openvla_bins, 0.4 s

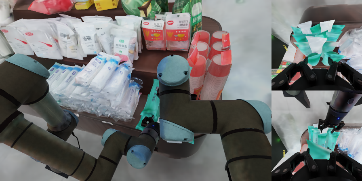R 171 43 628, 27 29 92, -93 -16 32, 67. L 131 147 774, 40 -26 88, -91 -21 36, 79. Camera 952, -16 -62 -77

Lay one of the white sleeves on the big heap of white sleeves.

128 128 128 128 128 128 78 149 116 152 128 129 129 229
